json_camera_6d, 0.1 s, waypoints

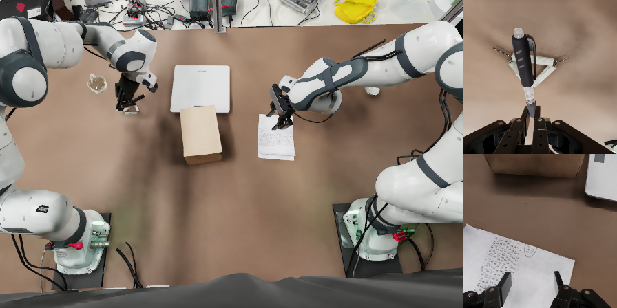R 172 -136 1141, -44 45 78, -26 -89 36, 61. L -473 -200 1141, -52 61 60, 58 76 -29, 11. Camera 1039, 1 -39 -92
{"right": {"position": [0.172, -0.136, 1.141], "rotation": [-0.858, 0.045, -0.511, -0.262, -0.894, 0.362], "gripper": 0.061}, "left": {"position": [-0.473, -0.200, 1.141], "rotation": [0.630, -0.196, 0.751, 0.578, 0.765, -0.285], "gripper": 0.011}}

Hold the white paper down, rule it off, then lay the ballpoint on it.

{"right": {"position": [0.172, -0.136, 1.142], "rotation": [-0.860, 0.033, -0.510, -0.251, -0.896, 0.365], "gripper": 0.061}, "left": {"position": [-0.472, -0.200, 1.132], "rotation": [0.638, -0.182, 0.748, 0.580, 0.752, -0.313], "gripper": 0.000}}
